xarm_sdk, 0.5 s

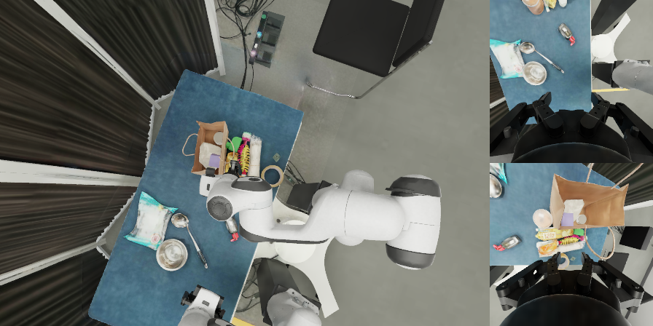R 420 -194 297, 6 -33 -94, 24 -91 33, 46. L 332 245 309, -1 1 -100, -100 3 1, 85. Camera 362 -160 1422, 3 -7 -100, -91 -40 0
right.set_servo_cartesian([420.5, -194.1, 297.4, 160.5, 1.6, 14.4])
right.set_gripper_position(463)
left.set_servo_cartesian([332.1, 245.4, 309.4, 179.3, 0.3, -91.5])
left.set_gripper_position(850)

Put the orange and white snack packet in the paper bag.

right.set_servo_cartesian([329.9, -123.6, 168.9, 132.6, 0.3, 15.3])
right.set_gripper_position(464)
